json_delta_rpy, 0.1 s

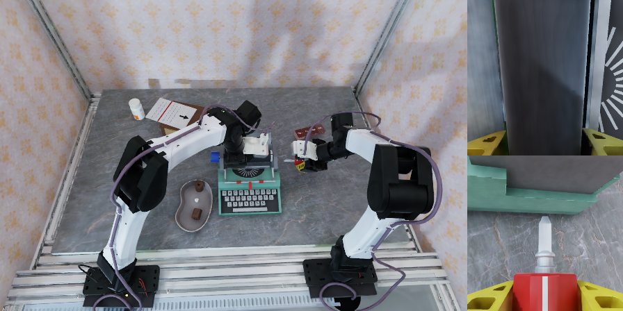R 341 -239 76, 25 56 -79, 96 -4 28, 34. L 346 -34 104, 23 -17 -96, -97 0 -23, 40. Camera -161 14 866, 56 -3 -83, -4 -100 1

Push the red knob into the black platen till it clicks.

{"right": {"position": {"x": -1.1, "y": 2.4, "z": 0.6}, "rotation": {"roll": 0.3, "pitch": -0.5, "yaw": 0.3}, "grip": 0.21}, "left": {"grip": 0.28}}
